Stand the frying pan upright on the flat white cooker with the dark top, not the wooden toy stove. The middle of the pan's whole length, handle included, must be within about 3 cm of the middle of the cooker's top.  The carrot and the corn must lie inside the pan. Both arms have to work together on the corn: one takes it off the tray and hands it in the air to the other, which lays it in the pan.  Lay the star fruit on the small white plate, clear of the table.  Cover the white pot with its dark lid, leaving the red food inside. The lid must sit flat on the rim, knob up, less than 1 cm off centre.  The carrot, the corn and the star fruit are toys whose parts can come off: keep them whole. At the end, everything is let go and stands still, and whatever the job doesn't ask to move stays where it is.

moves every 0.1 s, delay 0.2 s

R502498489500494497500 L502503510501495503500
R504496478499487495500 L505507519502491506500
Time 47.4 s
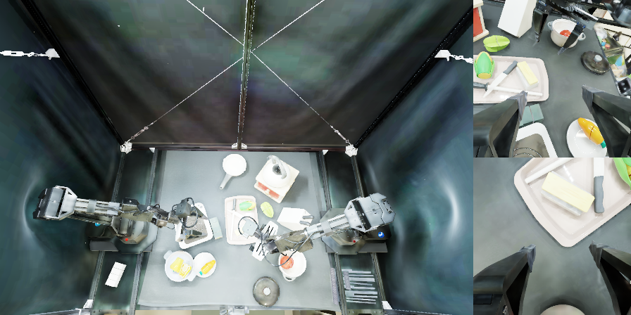C563 R528795301468591526552495585059 L479768309591541490500476403059

R505494469498483493500 L509507528503486508500
R503491466498483494500 L512505533504484509500
R502491466498483494500 L512507535505483510500
R502492465497483494500 L512506536505482510500
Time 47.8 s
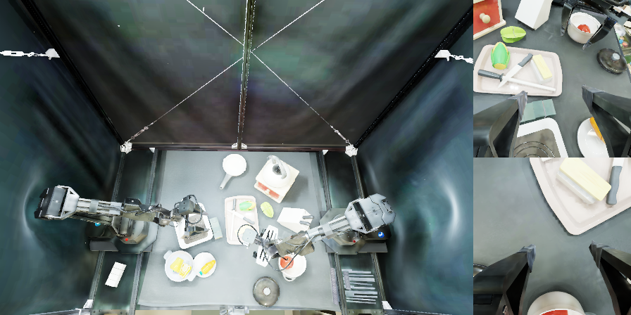C563 R531795294472594521537491592059 L479772316588548502514479403059

R502493465497482494500 L512506536504482511500
R502494465497482494500 L512507536503483512500
R502495464497482494500 L511508534502484513500
R502497464497483494500 L511507534501484513500
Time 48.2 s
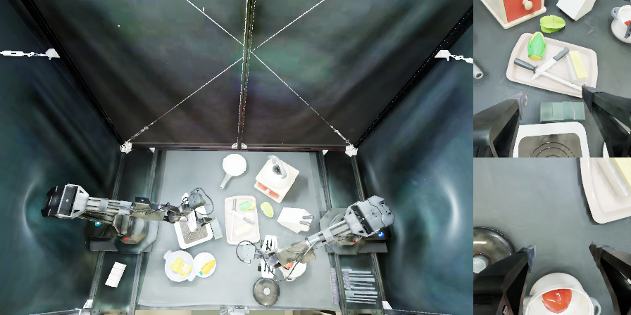C563 R534795282477596513513490599059 L482776328577560522537487408059

R502498464497483494500 L510508532499484514500
R502499465498482494500 L511508531497485514500
R502500465498482494500 L510508531495485514500
R502501464497483494500 L510508531494486514500
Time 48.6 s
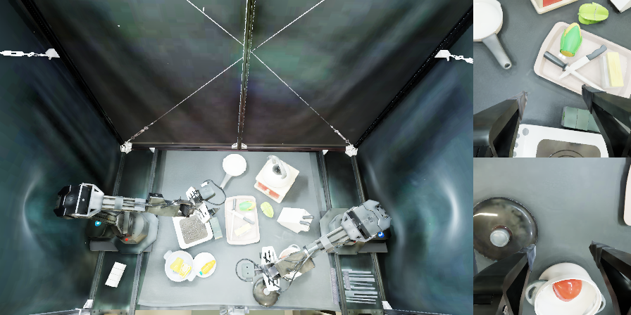C563 R537796271484598507489491599059 L484781338558573535555496417059

R503502465497483493500 L510508530492486514500
R502502465497482493500 L511508529490487513500
R502502466497483494500 L510509529488488512500
R502503469497484495500 L510509529487488511500
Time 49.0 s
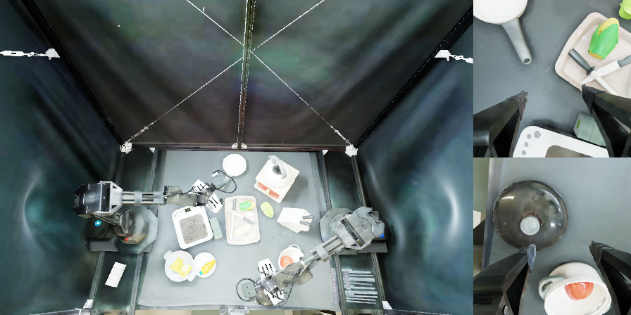C563 R540799260493600503466495594059 L486786348536586536569501427059

R499499479497491497500 L511509531486489509500
R497496488498497500500 L512509531485489508500
R494493495 L511510532485490508500
R495493497 L511509529486491506500
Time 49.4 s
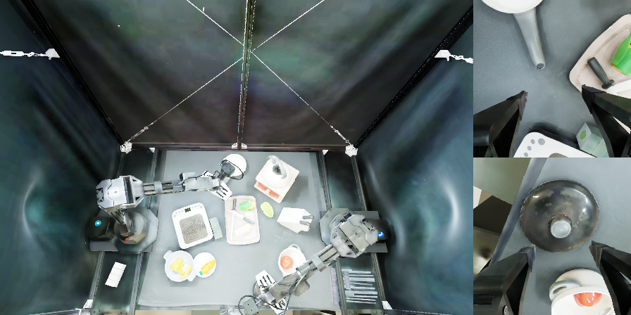C563 R542801252500600501450499587059 L488793357517596524578501437059

R494493496 L509503521491494503500
R494492496 L508501518494495502500
R496495497 L508499516495496502500
R497496498 L509499514495497501500
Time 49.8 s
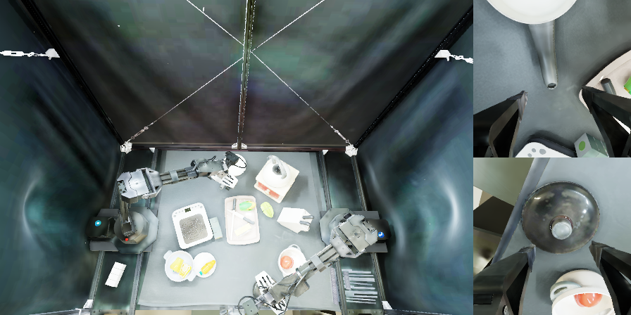C563 R541801251499600501450499587059 L490798366506599509584500446059

R499497499 L507497515497497501500
R500498500 L506495513498498500500
L506492510
L506492509500499499500
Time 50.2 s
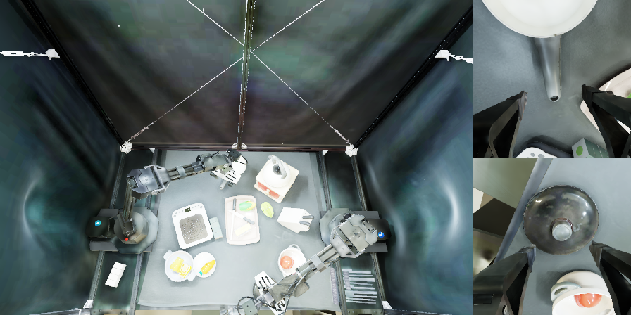C563 R541800250498600500450499587059 L492801370501600502586500449059

L506493510
L506493511500498499500
L505493512500498500500
R499498500 L504492509
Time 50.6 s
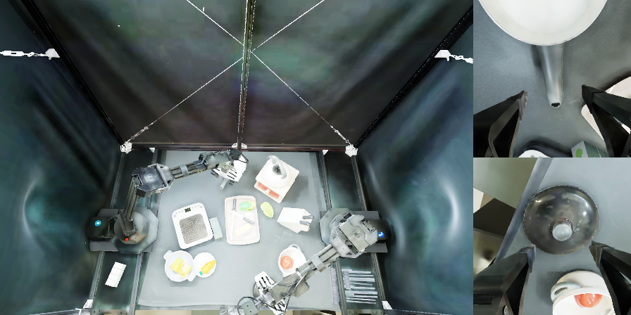C563 R541800250498600500450499587059 L492803371499600500587501450059

L504490506
L505489504501500497500
L505488504501500497500
L504489505502500497500
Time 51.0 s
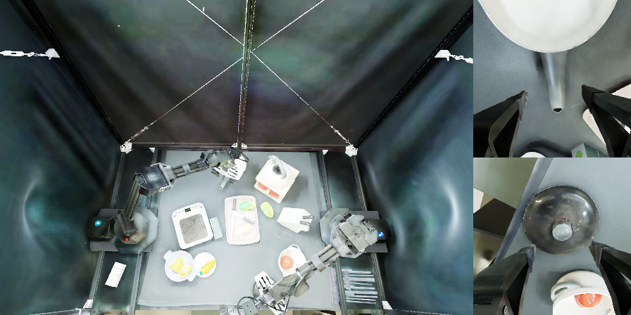C563 R541800250498600500450499587059 L492804373497600499587502451059

L503490505502500497500
L502491503
L503492502
L502494501
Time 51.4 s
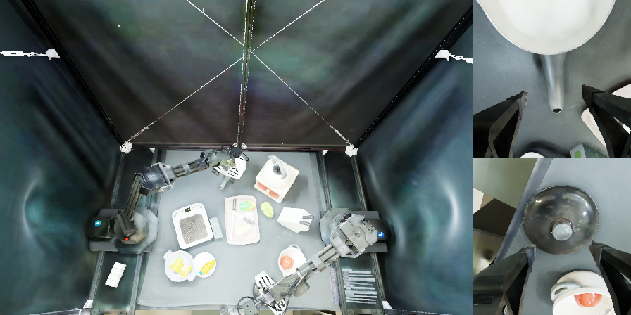C563 R541800250498600500450499587059 L493803373498600499588501452059

L501496500
L501498500
hold
hold
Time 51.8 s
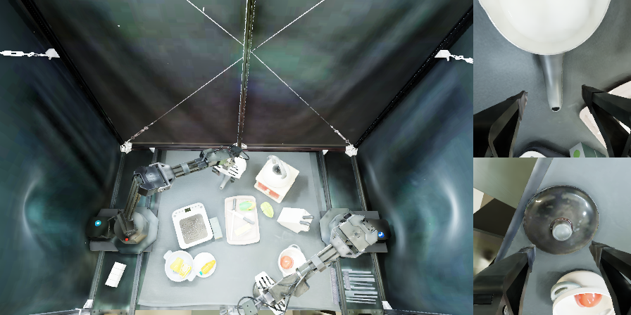C563 R541800250498600500450499587059 L494801374500600500588500452059

hold
hold
R500510500500500500479 L502500502500499501481
R500521501500500500479 L503501504500498501481
R501528502500500499489 L502510504499498501489
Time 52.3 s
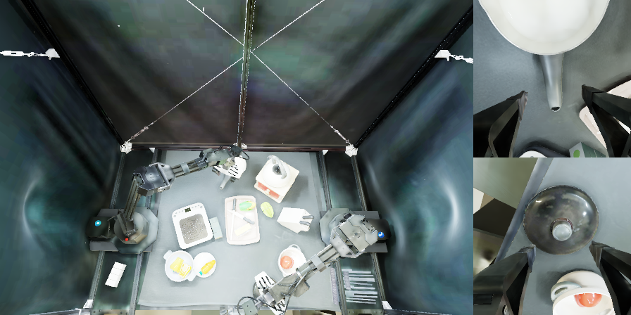C563 R540800250498600500450499587055 L494801374500600500588500452055

R505532505 L500521501
R506531506502500497500 L499525501
R506525506502500497500 L497522499
R506518506502500497500 L495521498
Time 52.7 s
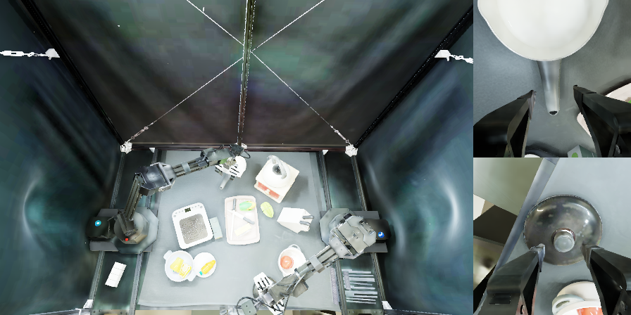C563 R539805249496600498450500587039 L495802375501600501588499452040

R506515507502499497500 L494521498499499503500
R506514506502500497500 L494522498499500503500
R506513506502500497500 L494522497498499503500
R506513506502500497500 L494522497498499503500
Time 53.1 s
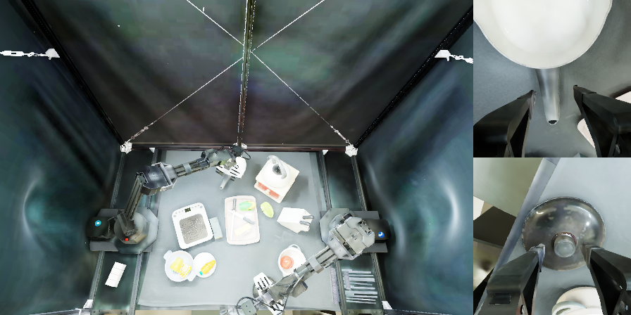C563 R539807249495600498450500587039 L496805376502600502588499452040

R504510505502500497500 L494521497498499503500
R502506504 L493519497498499503500
R502504503 L493517497498499503500
R500501501 L494513498498499503500
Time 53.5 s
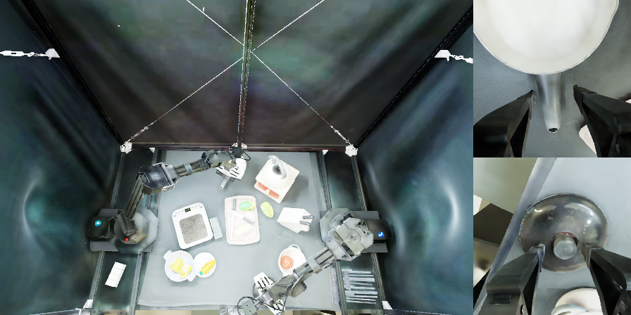C563 R541810250498600499450499586039 L496808376502600502588499452040

L494513497498499503500
L494512497499500503500
L494511497498499503500
L494511496498499503500
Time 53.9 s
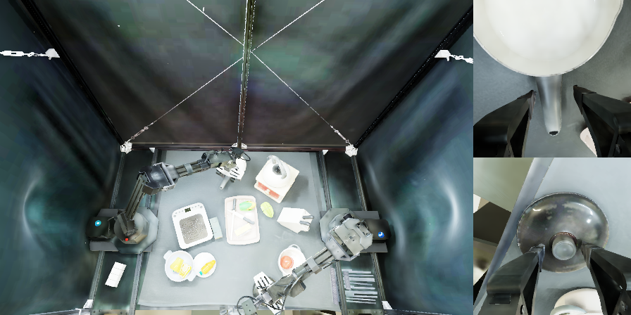C563 R541810251499600500450499587039 L496809376502600502588499452040

L494509497
L497505499
R500499500500500501461 L498504499500500501460
R500500500500500500461 L499502500500500501460
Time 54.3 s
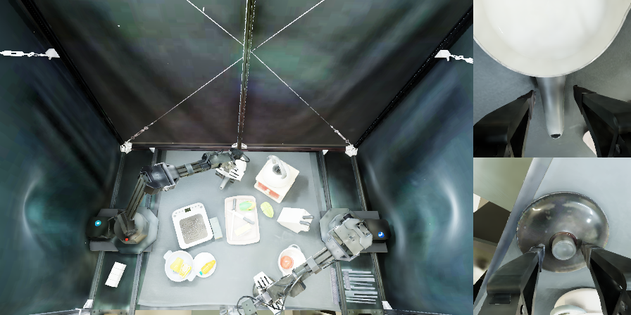C563 R541810251499600500450499587039 L495811375500600500588500452040

R500499499500500500474 L499501500500500500475
R500499499500500501474 L500499500500500500483
R499499499500500501475 L500500500500500500483
L500499500500500500483
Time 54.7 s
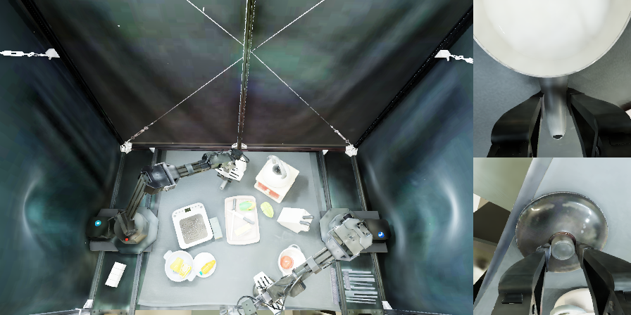C563 R541810251499600500450499587026 L495812375500600500588500453017

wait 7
R501488501 L499488499500501500490
R502477502 L498475498500503500490
R505459505 L493459492501505499490
R506444506 L491446488502507497490
R510446510 L491455486501512497490
R513452514 L491471485501516498490
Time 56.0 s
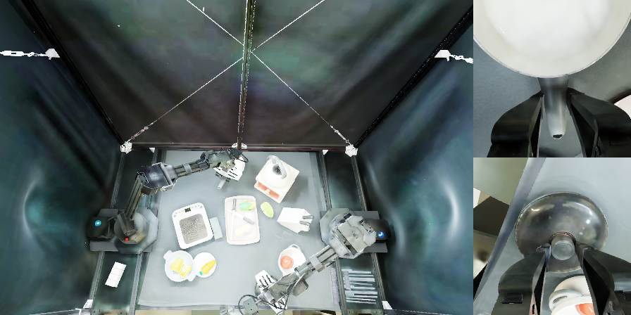C563 R543803252500600501450499587026 L492805373498600499587501451017

R513463515 L493483487501515499490
R518473521 L492485485501517499490
R522480525 L489486484501520498490
R525485527 L487488482501523498490
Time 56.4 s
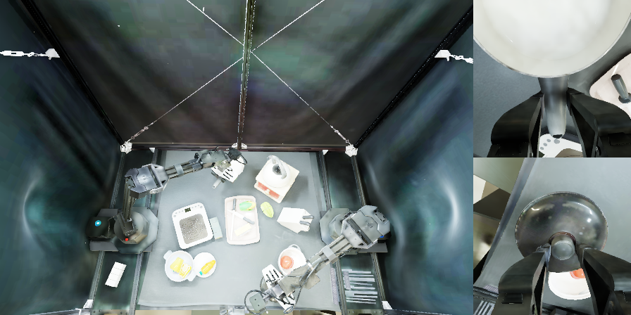C563 R547789256498600500450499586026 L488797369498600499578501437017

R526489527 L487491482501523498490
R526494527 L487492481501523498490
R526496527 L486494480501523499490
R527498527 L486495481500523498490
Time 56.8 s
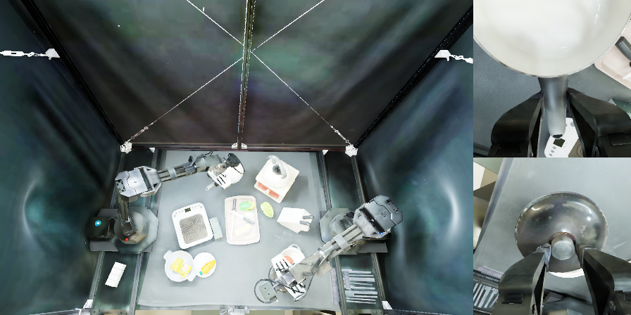C563 R555784265498600500450499586026 L483795364498600499559500419017

R526498527 L486496481500522498490
R523499524 L486496481500522499490
R519501521 L486496481501522499490
R512501513 L486497480501523499490
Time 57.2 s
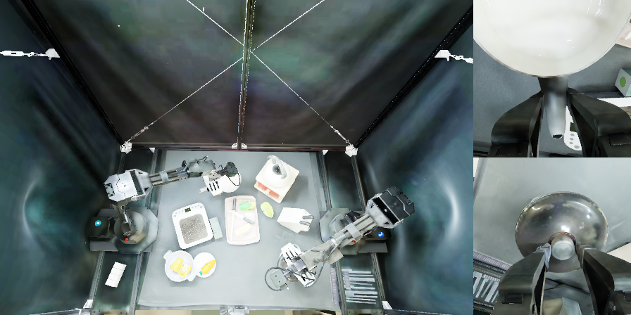C563 R564782274497600500450499586026 L477794358499600499535500406017

R506502507 L486498481500523499490
R502502503 L486497481500523498490
R501503501 L486498481500522498490
R500502501 L486498480500522499490
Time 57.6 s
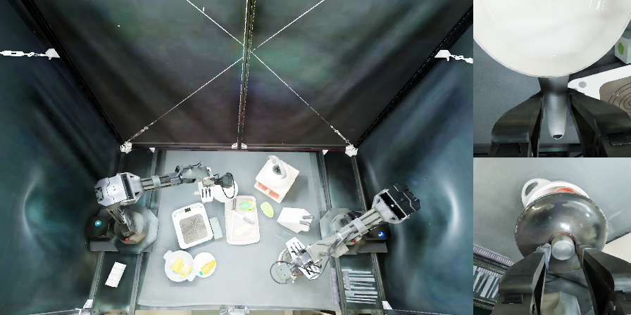C563 R568782278497600500450499586026 L472794352499600500508500400017

R501502501 L486499480500522499490
R501502501 L486499480500523499490
R501502501 L485500480500523500490
R501502501 L485500480500523500490
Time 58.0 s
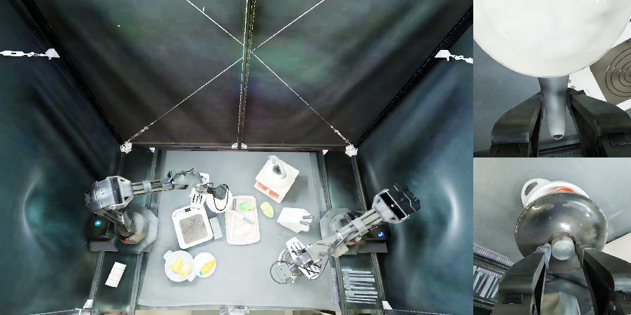C563 R568782278497600500450499586026 L466793346499600500481500402017

R500502501 L485501480500523500490
L485501481500522499490
L485502481500522500490
L485502481500522500490
